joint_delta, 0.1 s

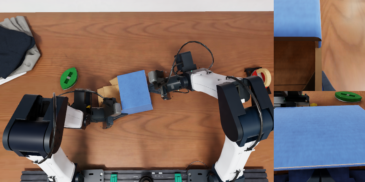R joints 15 119 62 -13 -66 -67, 330 -4 64, -9 92 -38, 100 9 -2, 0. L joints -6 111 26 21 66 59, 245 78 18, 12 -92 -37, -99 -14 4, 3. Camera 61 32 795, 34 0 -94, 0 -100 0

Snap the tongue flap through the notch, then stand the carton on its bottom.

R482517508457485433500 L498500502508505504497
